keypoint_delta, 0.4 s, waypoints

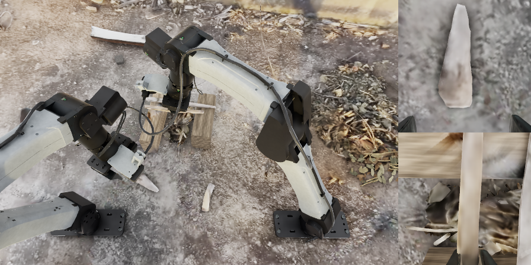R -77 571 377, -22 97 3, 14 1 99, 13. L -203 607 213, 21 97 -12, -50 0 -87, 59. Camera 711, -1 89 46, 100 1 0

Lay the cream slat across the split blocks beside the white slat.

R500502501501499505500499494 L500500500498500496502500504
